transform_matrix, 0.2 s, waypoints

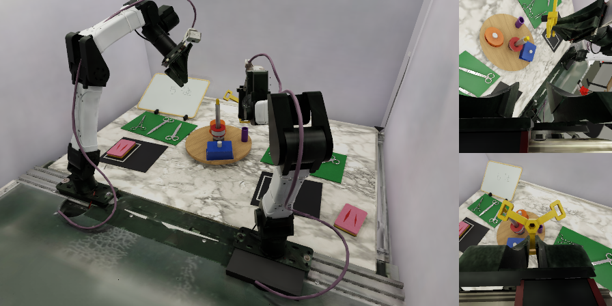R 355 -99 209, 82 48 -31, 49 -87 -7, 14. L 341 116 287, 8 -69 -72, -61 -61 51, 66. Camera -473 -370 673, 75 29 -59, 37 -93 0
right matrix: 0.299 0.488 0.820 0.355 0.095 -0.870 0.484 -0.099 0.950 -0.067 -0.306 0.209; gripper: 0.014
left matrix: 0.787 -0.611 0.085 0.341 -0.396 -0.606 -0.690 0.116 0.473 0.509 -0.719 0.287; gripper: 0.066

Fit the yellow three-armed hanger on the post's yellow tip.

right matrix: 0.173 0.492 0.853 0.338 0.029 -0.869 0.495 -0.081 0.984 -0.061 -0.165 0.228; gripper: 0.000
left matrix: 0.869 -0.495 0.013 0.332 -0.343 -0.621 -0.705 0.104 0.357 0.608 -0.709 0.283
